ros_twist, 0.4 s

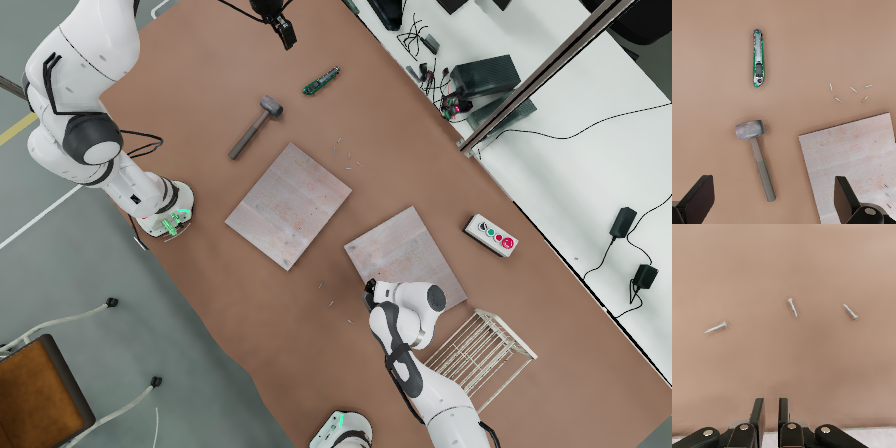R 340 -188 72, -40 22 -89, 16 97 17, 15. L 565 505 507, 2 -5 -100, -2 -100 5, 88. Camera 325 -31 1357, 7 9 -99, 78 -62 0

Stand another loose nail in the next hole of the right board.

right_twist: {linear: {x: -0.155, y: 0.064, z: -0.021}, angular: {x: -0.10, y: -1.20, z: 0.27}}
right_gripper: {position: 0.015}
left_twist: {linear: {x: 0.000, y: 0.000, z: 0.000}, angular: {x: 0.00, y: 0.00, z: 0.00}}
left_gripper: {position: 0.088}
